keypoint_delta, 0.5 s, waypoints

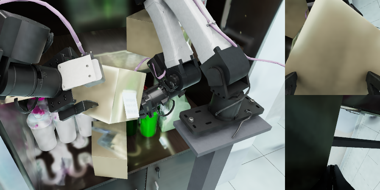R -50 437 471, -87 30 -39, 17 92 35, 0. L -114 305 421, 54 54 64, 30 59 -75, 85. Camera 830, 2 61 79, 100 -3 0

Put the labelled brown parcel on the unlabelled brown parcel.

R500499499501493494500493494 L500501500496498508496502499
